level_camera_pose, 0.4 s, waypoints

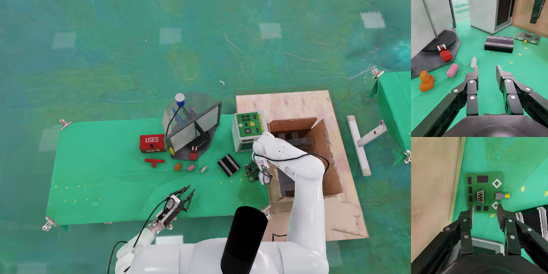R 258 1382 378, 9 100 2, -95 9 -29, 38. L -82 1359 269, 59 33 74, 78 0 -63, 29. Camera 1468, -1 93 38, 100 1 0
R564845345509600502405509471038 L479840317559533574578500437029

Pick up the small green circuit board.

R565847345510599503406511468036 L479842316558534574579500438028
